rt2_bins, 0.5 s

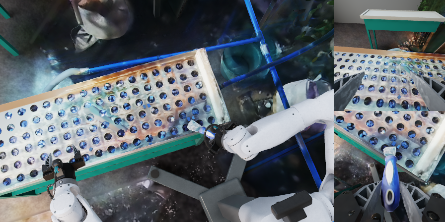R 346 47 145, 30 12 -95, 42 -91 2, 30. L 501 589 265, 82 -1 -57, -1 -100 0, 83. Camera 251 293 1465, 20 -8 -98, -39 -92 0

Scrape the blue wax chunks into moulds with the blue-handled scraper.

0 148 139 128 128 128 128 255 128 128 128 128 128 128 0
